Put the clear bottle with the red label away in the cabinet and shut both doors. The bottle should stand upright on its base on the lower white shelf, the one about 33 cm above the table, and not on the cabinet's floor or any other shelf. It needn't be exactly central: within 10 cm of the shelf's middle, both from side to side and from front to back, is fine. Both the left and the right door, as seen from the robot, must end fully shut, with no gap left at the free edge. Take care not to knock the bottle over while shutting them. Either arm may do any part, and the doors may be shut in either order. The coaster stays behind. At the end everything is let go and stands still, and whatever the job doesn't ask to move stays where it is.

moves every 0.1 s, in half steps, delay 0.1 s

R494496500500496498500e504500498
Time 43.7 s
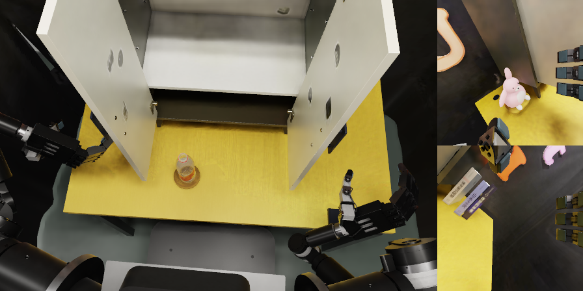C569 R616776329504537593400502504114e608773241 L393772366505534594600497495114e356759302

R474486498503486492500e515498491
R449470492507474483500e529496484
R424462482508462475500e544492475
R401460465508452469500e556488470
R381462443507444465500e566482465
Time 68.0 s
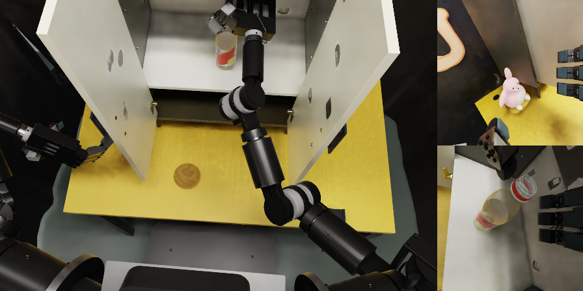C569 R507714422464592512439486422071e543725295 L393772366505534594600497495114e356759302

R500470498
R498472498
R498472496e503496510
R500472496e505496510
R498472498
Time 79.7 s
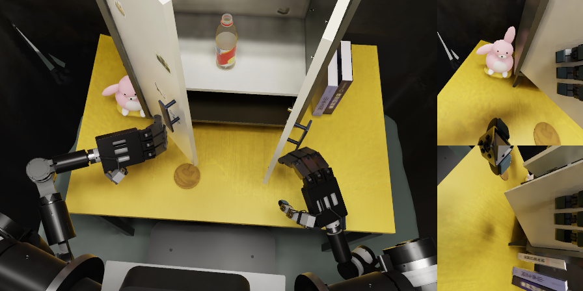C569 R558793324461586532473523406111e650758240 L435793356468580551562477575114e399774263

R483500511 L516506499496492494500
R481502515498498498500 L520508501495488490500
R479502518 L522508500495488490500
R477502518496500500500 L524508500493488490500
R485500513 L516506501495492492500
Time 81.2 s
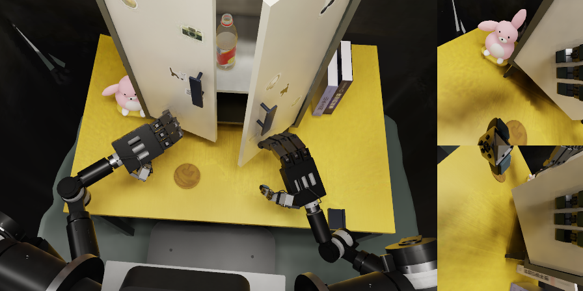C569 R544794337461589525475516405111e641765247 L451797357476591535534474591114e417768250

R489500515498500498500 L516504501497494492500e477504484
R485502519496500498500 L520506503497492492500
R482502521496498498500 L522506504497490490500
R482500523496498498500 L522506504497490490500e499496486
R489500517 L516504503497494492500e479504488
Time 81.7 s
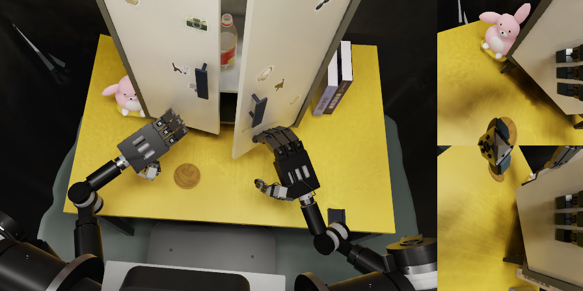C569 R540794342462590522476514404111e637766250 L456799358481593531524474593114e418766246

R489502515496500500500 L514504503497494492500
R486504521 L520504505497492490500
R484502523496500498500 L523504506497492490500e497498492
R484500523496500498500 L523506506497492490500e489500491
R489500515 L512504505500492494500
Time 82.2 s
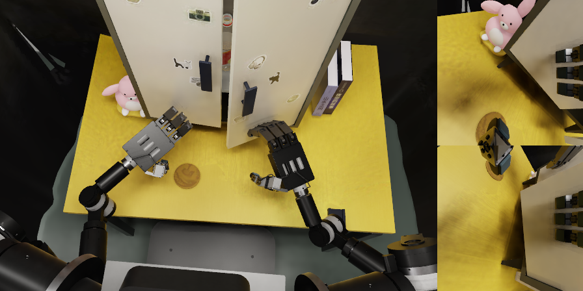C569 R536795347464591519476511404111e634768253 L462800359487595527516475595114e418766244

R489500515496498500500 L514502503500494494500
R487502517 L519504507499494492500e492502499
R487502517496500500500 L517504507499494492500e482506499
R489502515 L512504505498494494500
R491500515498500498500 L512502505498496494500
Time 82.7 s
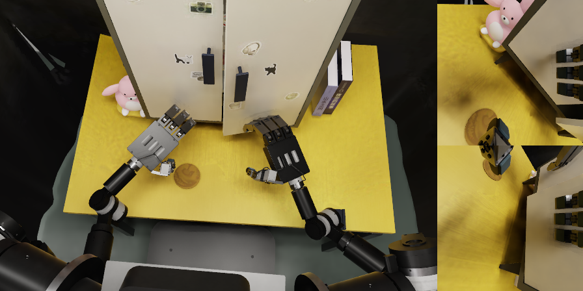C569 R533795351464592516476508403112e631769256 L466801361492596527509474596114e417765243

R491500513 L512502505500496494500
R493500509498500500500 L510502503e484506499
R495500508 L508500503500498496500e476508500
R495502510498498500500 L504504504500496496500
R495502510 L508502503500496496500
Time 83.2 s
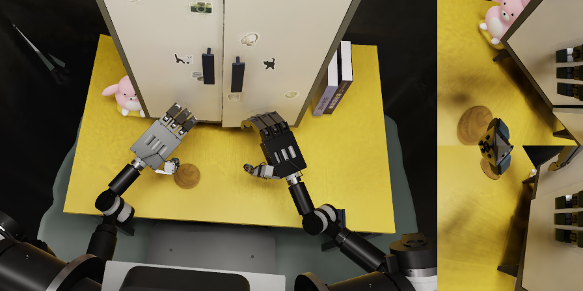C569 R531796354465592515477506403112e629769258 L469801362495596526505474596114e416766244

R497500508498500498500 L508500503e490504501
R494500506 L506500504500498496500e482506501
R494500506 L504502502
R496500506 L506502502498498496500
R496500504 L506502504
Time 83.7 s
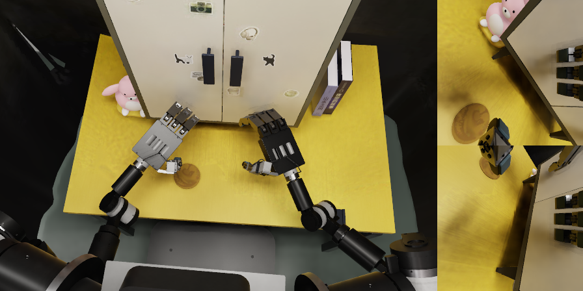C569 R530796356465593513477505403111e628770259 L470802363497597526502474597114e416766244

R496500504 L504500502500498498500e486504501
R496500504498500500500 L504500502e482506501
R496500504
R498500504 L502502502500498498500
R498500504 L504502502
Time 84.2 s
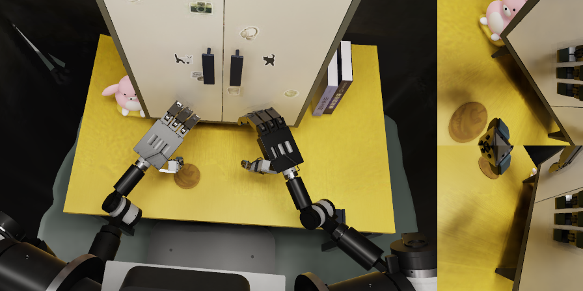C569 R529796357465593512477505403111e627770260 L471802363498597526500474597114e414766244

R496500504 L506500502e490504503
R496502504 L504500502500498498500e486504503
R498500504498500500500 L502500502
R498500504 L504502502
R496502504 L504502502500500498500
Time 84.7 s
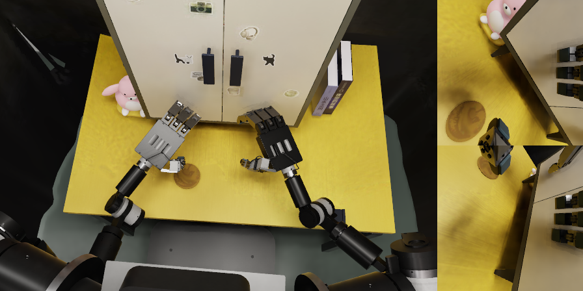C569 R529796359465593512477504403111e626770261 L472802363499597526498474597114e414767245

R496500504 L504500502500498496500
hold
Le488504503
Le486504503
hold
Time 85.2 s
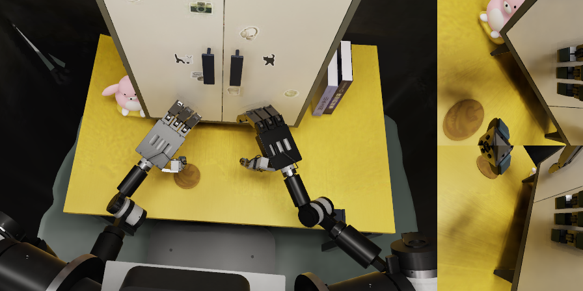C569 R528796359465593512477504403111e625770261 L473802364501597526497474597114e414767245

hold
hold
R499500490 L499500488
R498498476 L498498476
R498498472 L498498472
R498498474 L498498474
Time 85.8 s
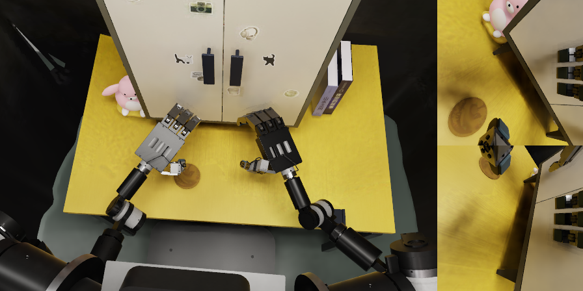C569 R528797357466593511477503403112e626770259 L473803361500597525497475597114e413766242

R498498476 L498500476e482498479
R498498478 L498500478e479500484
R499500486 L499498486
R499494486 L499492486
R499486480 L499486480
